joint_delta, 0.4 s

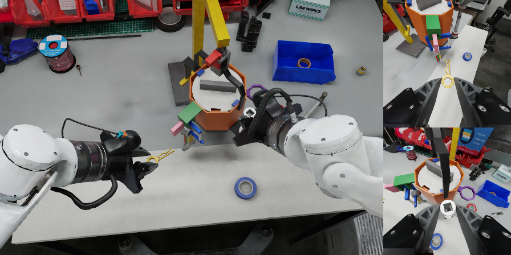R joints 61 -32 -28 -127 161 41 -54, 432 -103 253, 64 20 -74, 38 -92 8, 26. L joints -81 -18 61 -121 -88 52 -40, 360 121 198, 28 -56 -78, -88 -48 3, 24. Camera 94 51 899, 44 -4 -90, -8 -100 0

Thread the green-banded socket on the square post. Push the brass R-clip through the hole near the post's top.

R476511493494456507526474 L499499495501502494498476
